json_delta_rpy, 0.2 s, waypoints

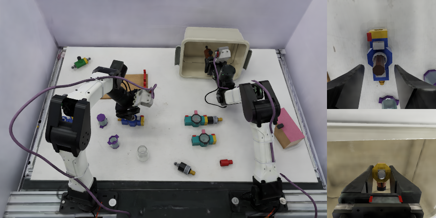R 628 -185 81, 98 20 2, -20 98 0, 32. L 336 167 78, -4 -49 -87, -100 7 0, 44. Camera -184 49 954, 52 -1 -85, -1 -100 1

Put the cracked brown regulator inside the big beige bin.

{"right": {"position": {"x": 0.0, "y": 2.0, "z": -42.8}, "rotation": {"roll": -1.0, "pitch": 3.9, "yaw": 0.1}, "grip": 0.00}, "left": {"position": {"x": 0.1, "y": 0.1, "z": -0.1}}}
